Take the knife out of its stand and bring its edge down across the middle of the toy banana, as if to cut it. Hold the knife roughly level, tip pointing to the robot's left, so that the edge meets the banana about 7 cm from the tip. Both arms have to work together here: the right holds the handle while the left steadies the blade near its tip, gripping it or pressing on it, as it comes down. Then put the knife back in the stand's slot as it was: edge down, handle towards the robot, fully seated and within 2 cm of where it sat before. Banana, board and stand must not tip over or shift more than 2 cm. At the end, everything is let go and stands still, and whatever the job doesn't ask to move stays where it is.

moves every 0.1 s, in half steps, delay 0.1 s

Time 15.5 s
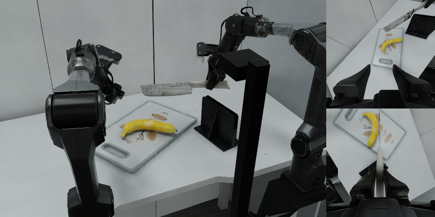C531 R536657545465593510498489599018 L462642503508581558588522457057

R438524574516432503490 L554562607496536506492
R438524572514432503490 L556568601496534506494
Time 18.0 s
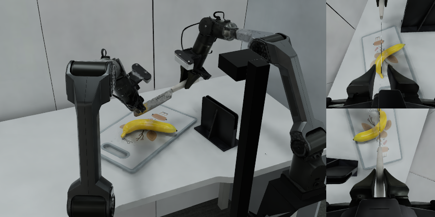C531 R517668566462593495436478574018 L482671534523585548566523429028

L509518516502500500495
L505510510
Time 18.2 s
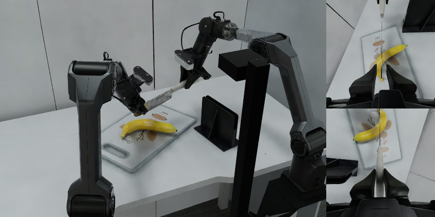C531 R517668566462593495436478574018 L483674536523585548567523429024

L502504504500500500493
L500502502500500500494
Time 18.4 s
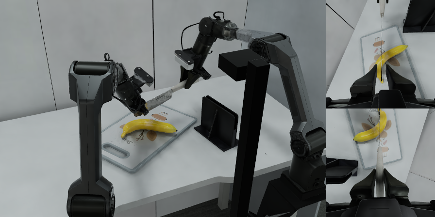C531 R518668566462593495436478574018 L483675536523584549567523429021

hold
hold
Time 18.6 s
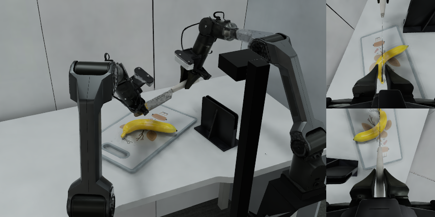C531 R518668566463593495436478574018 L483675537523584549567523429017

hold
hold
L500500500500500500483
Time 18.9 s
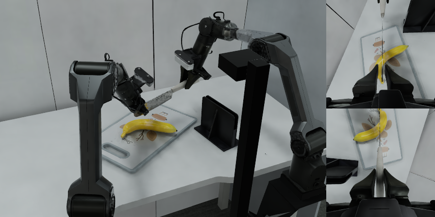C531 R518668566463593495436478574018 L483675537523584549567523429017

L500500500500500500483
hold
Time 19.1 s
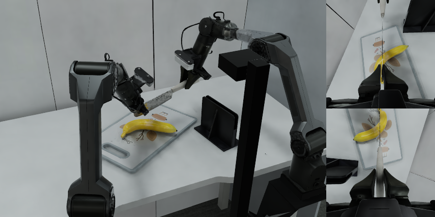C531 R518668566463593495436478573018 L483675537523584549567523429003

hold
hold
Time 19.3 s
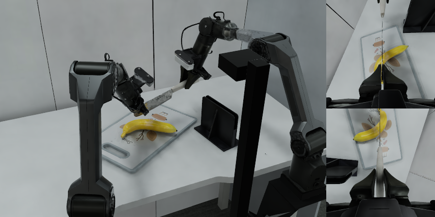C531 R518668566462593495436478573018 L483675537523584549567523429002

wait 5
R498504500 L500504498
R496510498 L498510498
R494518496498500498490 L496518496498500498498
R494526496496500496490 L494526494496500496498
R492532494494500496490 L492532492496500496498
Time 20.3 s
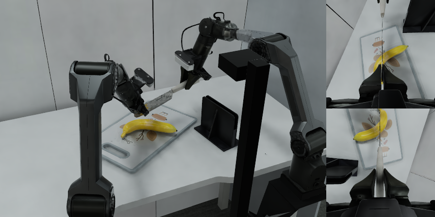C531 R518669566463593495436478573018 L483676537524584548567522429002

R488538493494500494490 L489538491494500496498
R488536495494500494490 L489536491494500496498
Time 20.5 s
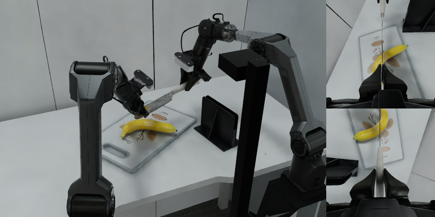C531 R518671565464593494435480573018 L483678536525584547567520429002

R490532497494500496490 L492534492
R490526499 L494530494
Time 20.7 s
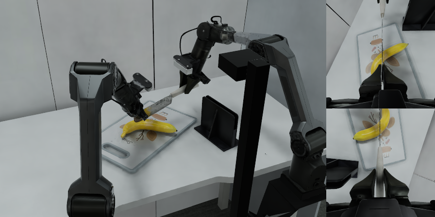C531 R517673565465593492435482574018 L483681536526585546567518428002

R490520501498500498490 L494526496498500498498
R492516500 L492522496
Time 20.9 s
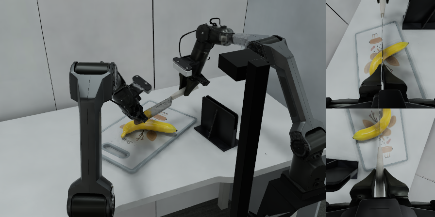C531 R517675565465593492435483574018 L483682536527585545567517428002

R492514500 L494520496
R490510501 L494516494
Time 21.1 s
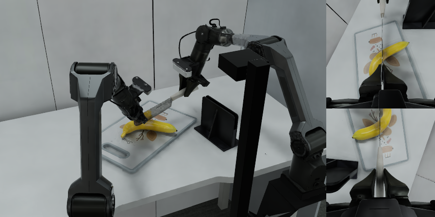C531 R517676565466594491435483574018 L483683536527585545567517428002

R492508500 L494514494
R492508498 L494512494
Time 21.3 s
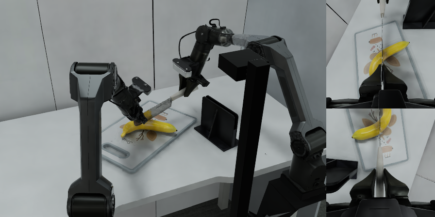C531 R517676565466594492435483574018 L483684536528585546567517428002

R492508498 L494512494
R492508498 L494512494
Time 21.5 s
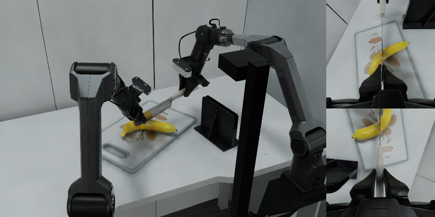C531 R517676565466594492435483574018 L483684536528585546567517428002

R492508498 L494514492
R494508498 L496512492
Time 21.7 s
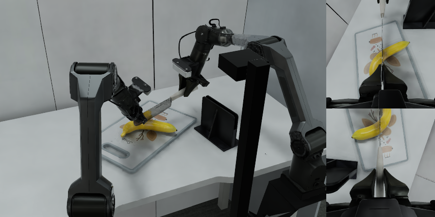C531 R517676565466594492435482574018 L483684536527584546567517428002

R496508498 L498512492
R498508498 L498510492
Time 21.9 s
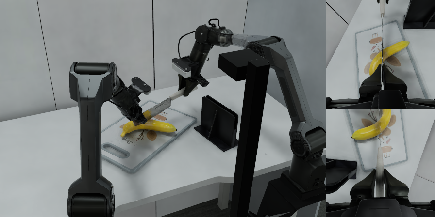C531 R516676566465594492434482573018 L482684536527584546568517428002

R498508496 L500510492
R500506496 L500510494
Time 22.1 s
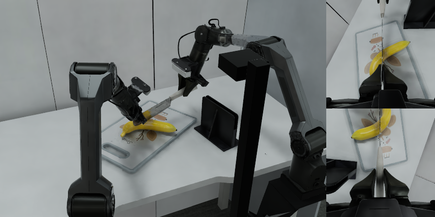C531 R516676565465594492434482573018 L482684536527584546568518429002

R500506496 L500510494
R500506496 L500508494
R500506498 L500508494
R500504498 L500508494
R500504498 L502508494
R500504498 L502508496
R500504500 L502508496
L500508496
L500508496
L500508496
L500508496
R502498500 L502500496
R502494498 L502490496
R502486498 L502482496498500502498
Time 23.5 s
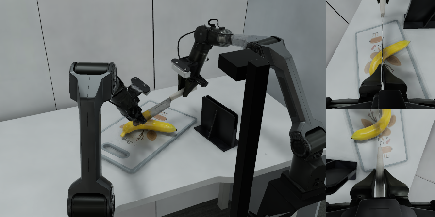C531 R516676565466594492435482573018 L482684536527584546568518429002

R502478498502502502490 L502474496500500504498
R504464500506500504490 L502462498502500504540
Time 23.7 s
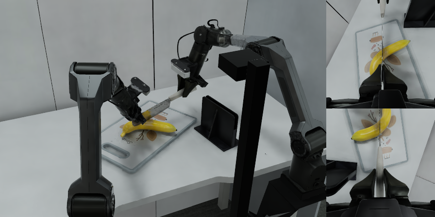C531 R516676565466594491435483574018 L481684535526585546568518429002

R508450502508500506490 L506452500506502504540
R510440503512496507490 L508440504510502503537
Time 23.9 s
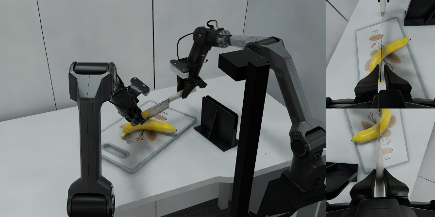C531 R515677564466593490437485576018 L480684534524586545567518428022

R510428505517492509490 L510430507512500503517
R516420499517498511490 L504410494510500501505
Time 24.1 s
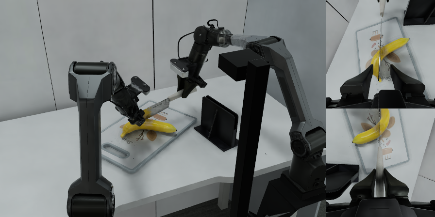C531 R515675563465593491438485577018 L480682534523586546566521428046

R524418493517506509490 L495394478508500500500
R539422478510524507490 L486378459508498492500
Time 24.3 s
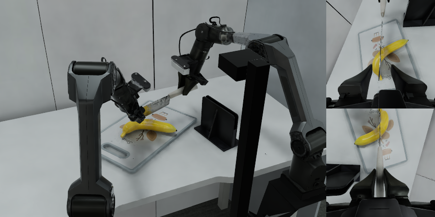C531 R516672562464593492440484578018 L480677533522586547566523428049

R548424467508540508490 L475374445507494486500
R554428461506548506490 L464394436508486469500
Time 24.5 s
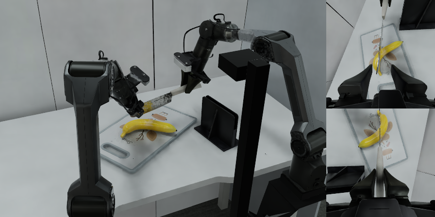C531 R519668559463593494448485584018 L479669529523585547566522428049

R558430459506552506490 L464412432509482455500
R558430459506552506490 L470430434511480449500
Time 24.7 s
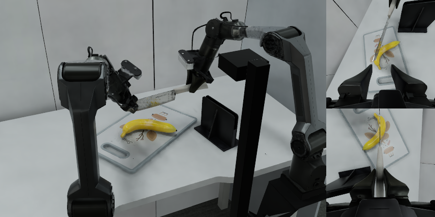C531 R523665554462592497463488592018 L475663523527583549571517432049

R560430456506552504490 L474434439513480449500
R560434456506552504490 L483440455514486459500
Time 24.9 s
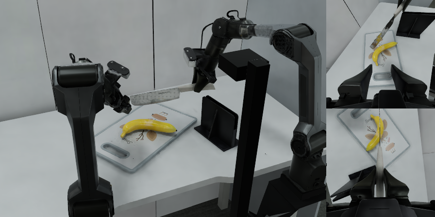C531 R528662549462593501480490598018 L471660517534578552578508438049

R560436456506554504490 L492444468514490467500
R562442456506554504490 L501452486511496481500
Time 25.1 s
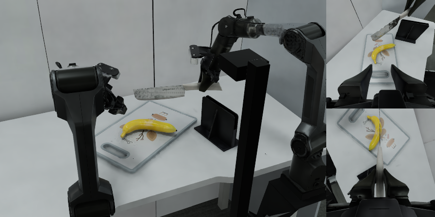C531 R532658544464593505498493600018 L468658513539574555581501442049

R562448456508554504490 L508458496509500489500
R562454456508554504490 L508462502510502493500
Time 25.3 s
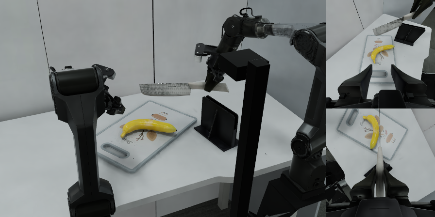C531 R537656539465593510516496599018 L467657512541571557582498443049

R562460456508554504490 L508464504508502496500
R562466456508554506490 L508464506508502496500
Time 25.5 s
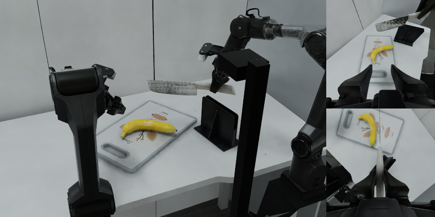C531 R542654534468594514534498594018 L468657511542571557582497443049

R562470456508552506490 L508464506508500496500
R560474456508552504490 L506468506508500498500
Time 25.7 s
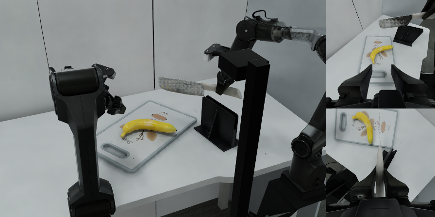C531 R546653529471594517550500586018 L468656511542570557582497443049

R560476456508552502490 L504478506
R556480463504544498490 L502488504
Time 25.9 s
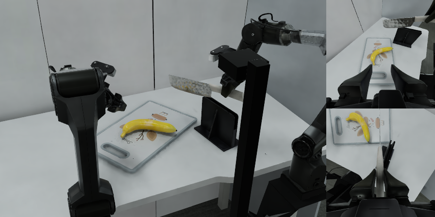C531 R551653524473594521565501576018 L468653512543569558582498443049

R552482469502536496490 L500494502
R543484477502524494490
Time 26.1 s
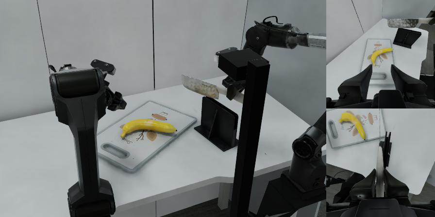C531 R555653520478595523576502565018 L469653512543568559582498443049

R537484484502518494490
R528484494506506496490
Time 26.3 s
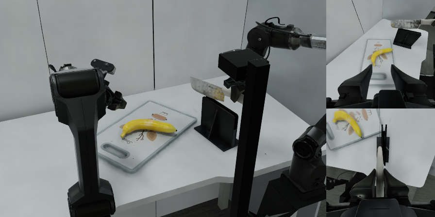C531 R557653517482596521582503557018 L469652512543568559582498443049

R520482505510498497490
R515480509512490499490
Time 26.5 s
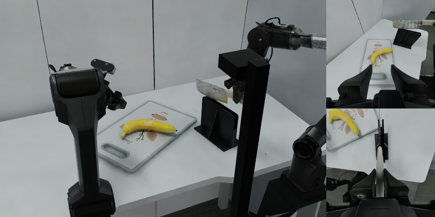C531 R559654515485597520585503552018 L469652512543568559582498443049

R513480511512488499490
R511480511512488499490
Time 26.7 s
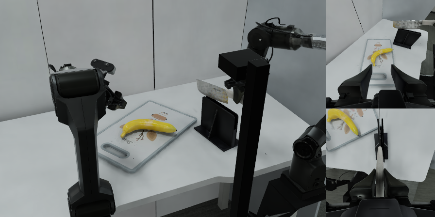C531 R559654515485597520585502552018 L469652512543568559582498443049

R511480511512488501490
R509482512510490501490
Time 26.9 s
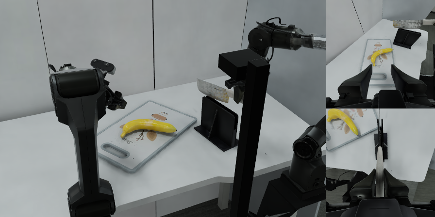C531 R559653515485597521585502553018 L469652512543568559582498443049

R504488508508492500490
R502494506
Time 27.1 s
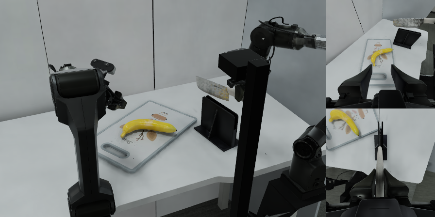C531 R560652516484596523583501555018 L469652512543568559582498443049

R500496504
hold
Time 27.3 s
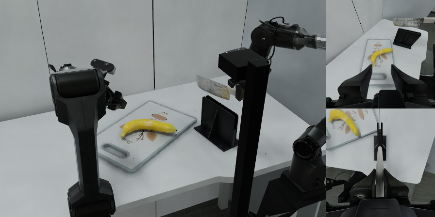C531 R560652516484596524583499556018 L469652512543568559582498443049

hold
hold
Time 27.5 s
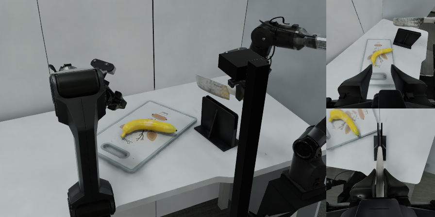C531 R560651516484596524583499556018 L469652512543568559582498443049

R498502500
R498506500
R500516502
R500526502498500500490
R500538500
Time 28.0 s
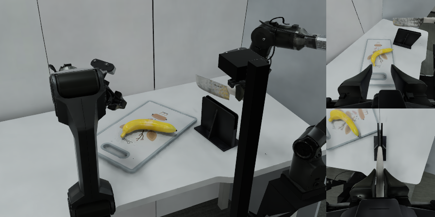C531 R560652517484596525582499557018 L469652512543568559582498443049

R500546500496502498490
R498554498494502498490
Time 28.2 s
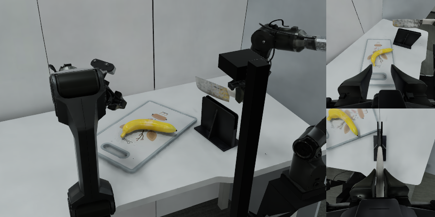C531 R560654517484596525582499557018 L469652512543568559582498443049

R498560498494502498490
R498560498494502498490
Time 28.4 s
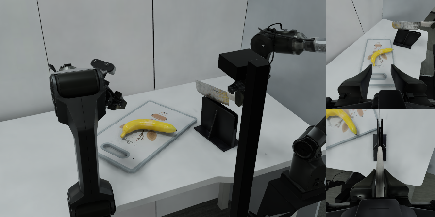C531 R560658517484596524582499557018 L469652512543568559582498443049

R498558498
R498548498
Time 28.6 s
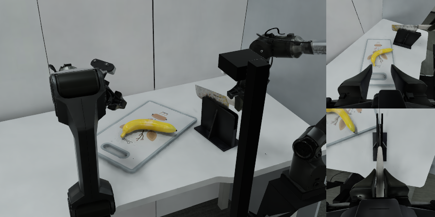C531 R560662517485596524582499557018 L469652512543568559582498443049

R498540498
R500532496
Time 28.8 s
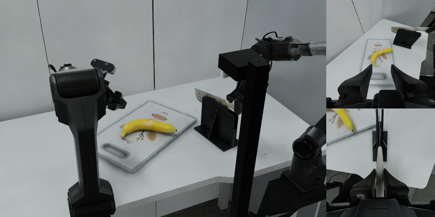C531 R560665517485596523582499557018 L469652512543568559582498443049

R500528496
R500522496
